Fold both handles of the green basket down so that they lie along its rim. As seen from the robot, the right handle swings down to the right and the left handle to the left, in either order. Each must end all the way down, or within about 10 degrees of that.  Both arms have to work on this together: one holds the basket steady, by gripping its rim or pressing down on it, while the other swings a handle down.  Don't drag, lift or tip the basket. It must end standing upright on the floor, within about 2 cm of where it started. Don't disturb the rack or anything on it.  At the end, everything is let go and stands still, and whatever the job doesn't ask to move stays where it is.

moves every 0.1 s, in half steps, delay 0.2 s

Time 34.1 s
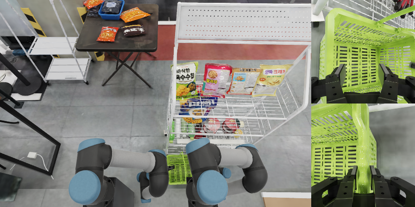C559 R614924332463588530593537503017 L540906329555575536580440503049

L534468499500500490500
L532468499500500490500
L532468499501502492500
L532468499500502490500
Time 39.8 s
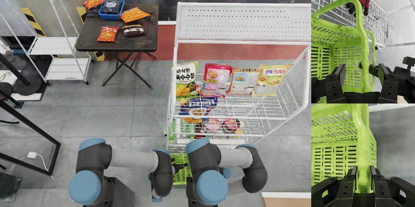C559 R614924332463588530593537503017 L568888330573559536562422502049

L461508498501500508500
L461506498501500508500
L464506499499500506500
L465504499
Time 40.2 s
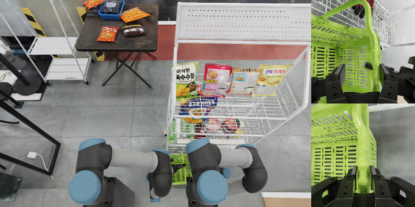C559 R614924332463588530593537503017 L564890330571560536564423502049

L465504499499500506500
L465504499501500506500
L464508499501500508500
L468508501501500506500
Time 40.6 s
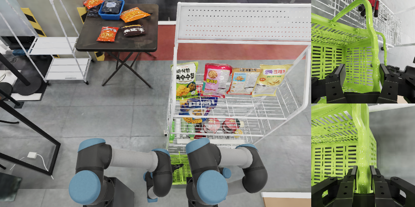C559 R614924332463588530593537503017 L557891330569563536567426502049

L464512499499500506500
L464512499499500506500
L462514500499500508500
L462516500499500508500
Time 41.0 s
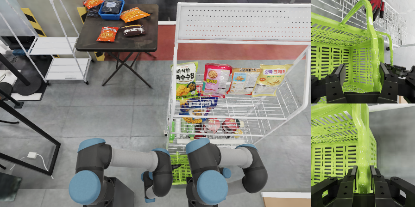C559 R614924332463588530593537503017 L552892330567565536569428502049

L462518500499498508500
L464520499499498506500
L464524499501500508500
L465526499501500508500
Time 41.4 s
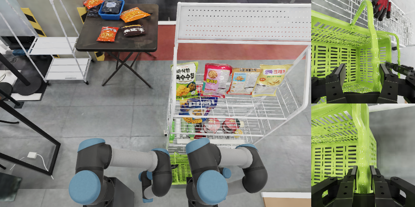C559 R614924332463588530593537503017 L547894329564568535572431503049

L467528499499500508500
L469528499499500506500
L471530498499500506500
L474532500499500508500
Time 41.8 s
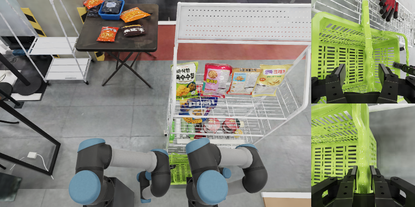C559 R614924332463588530593537503017 L542898329561571536575434503049

L474534500499500508500
L476534500499500508500
L476536500501500506500
L478536499501500506500
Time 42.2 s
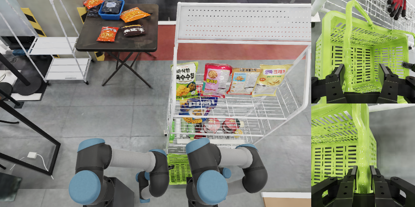C559 R614924332463588530593537503017 L538903329558573535577437503049

L480536499501500506500
L482534499499500508500
L484536500499500506500
L484536500499500506500
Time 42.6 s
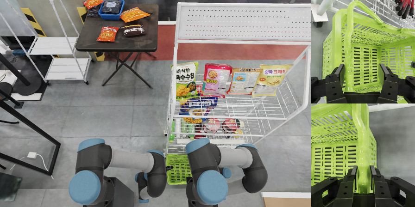C559 R614924332463588530593537503017 L536908329556575536579439503049

L486526500
L488522500
L490522500501500504500
L490526500
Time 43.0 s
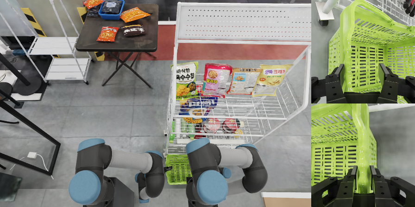C559 R614924332463588530593537503017 L535913329554576535581441503049

L490524500
L490524500499500504500
L490522500
L490520500
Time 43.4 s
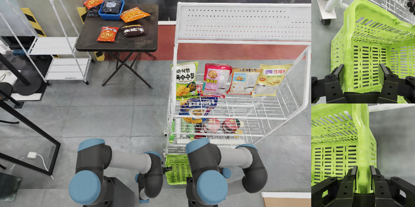C559 R614924332463588530593537503017 L535916329553577536582442503049

L492518499
L492518499501500504500
L492516499
L492514499
